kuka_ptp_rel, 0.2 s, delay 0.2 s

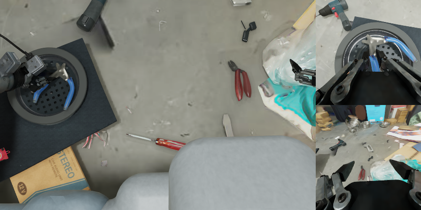R joints -105 42 55 126 49 -34 -5, 419 -332 365, 78 22 -59, 26 -97 -1, 101. L joints 60 -24 -10 -79 -21 14 54, 432 407 192, 30 -43 -85, -82 -58 1, 20. Camera 51 86 1373, 23 -1 -97, -3 -100 0

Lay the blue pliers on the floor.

L: PTP_REL {A1 -0.87, A2 -0.42, A3 -0.05, A4 -5.81, A5 0.18, A6 5.13, A7 -0.93}
L: GRIP(0.0)
